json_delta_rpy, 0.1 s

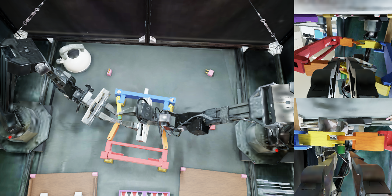R 25 84 138, 11 96 -24, -99 11 -1, 19. L 34 96 83, -46 -89 1, 89 -46 0, 11. Camera -184 -12 924, 35 0 -94, 4 -100 1

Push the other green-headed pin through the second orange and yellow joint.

{"right": {"position": {"x": 0.0, "y": 0.4, "z": 0.4}}, "left": {"grip": 0.17}}
